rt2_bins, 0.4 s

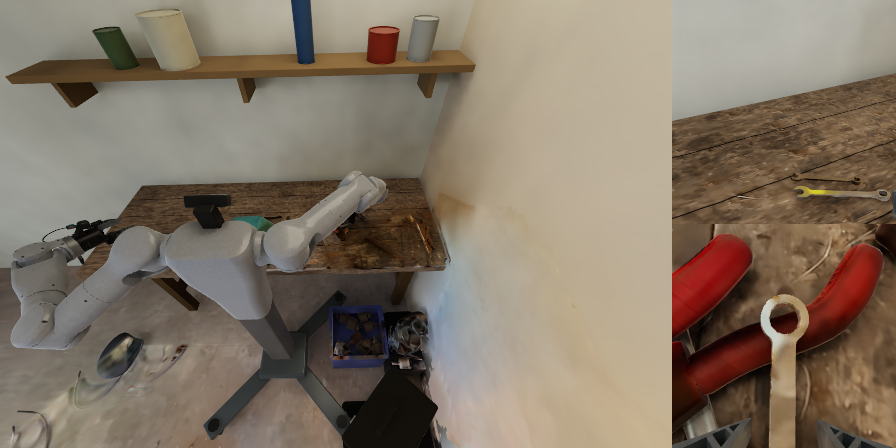R 421 -352 18, 2 61 -79, 100 -3 0, 24. L 248 505 215, 84 -47 -26, -48 -88 3, 83. Camera -399 -332 942, 65 0 -76, -1 -100 -2

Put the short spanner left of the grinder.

0 128 128 128 128 127 128 255 128 128 128 128 128 128 0
